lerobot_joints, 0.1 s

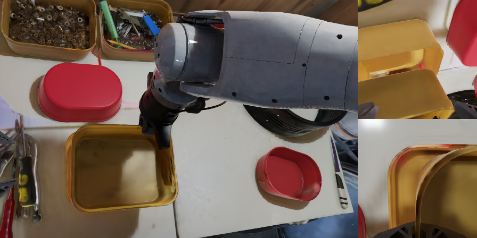R joints -130 99 121 -103 -72 -28 -40, 315 11 153, -14 0 -99, -99 1 14, 2. L joints 155 -28 -147 -122 149 6 71, 252 242 180, 19 -75 -63, 97 4 25, 56. Camera 152 203 720, 28 -42 -86, -12 -91 41
{"right_j1.pos": -129.6, "right_j2.pos": 99.0, "right_j3.pos": 120.9, "right_j4.pos": -103.3, "right_j5.pos": -71.6, "right_j6.pos": -27.7, "right_j7.pos": -39.8, "right_grip.pos": 2, "left_j1.pos": 155.2, "left_j2.pos": -27.7, "left_j3.pos": -147.5, "left_j4.pos": -122.2, "left_j5.pos": 148.8, "left_j6.pos": 5.9, "left_j7.pos": 70.9, "left_grip.pos": 71}

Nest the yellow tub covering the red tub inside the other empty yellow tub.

{"right_j1.pos": -129.8, "right_j2.pos": 98.5, "right_j3.pos": 121.2, "right_j4.pos": -103.1, "right_j5.pos": -71.9, "right_j6.pos": -27.9, "right_j7.pos": -39.7, "right_grip.pos": 0, "left_j1.pos": 155.2, "left_j2.pos": -27.7, "left_j3.pos": -147.5, "left_j4.pos": -122.2, "left_j5.pos": 148.8, "left_j6.pos": 5.9, "left_j7.pos": 70.9, "left_grip.pos": 71}
